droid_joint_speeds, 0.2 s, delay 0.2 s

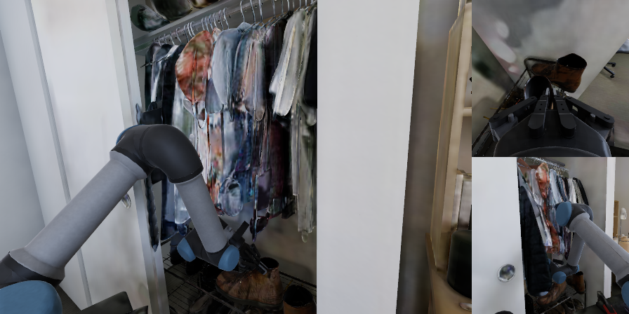R joints -182 -38 108 -180 -139 65, 612 -75 -60, 19 -76 -62, -97 -24 -1, 7. Camera -26 -464 496, 79 59 -18, 59 -81 -6

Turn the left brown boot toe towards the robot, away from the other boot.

[-0.04, 0.05, 0.03, -0.44, 0.22, -0.48, 1.00]
